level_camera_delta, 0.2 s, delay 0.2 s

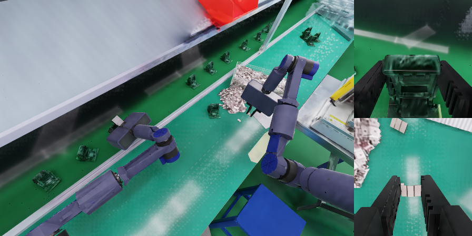R 386 619 479, -1 100 0, 68 0 -73, 16. L -216 600 366, -69 58 43, 53 0 85, 40. Base. Head -8 55. Camera 678, 5 82 58, 100 -6 0

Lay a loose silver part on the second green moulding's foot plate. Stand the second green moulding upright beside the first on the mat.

R500475502501500500493 L500486501500500500489 B500500500 E500499
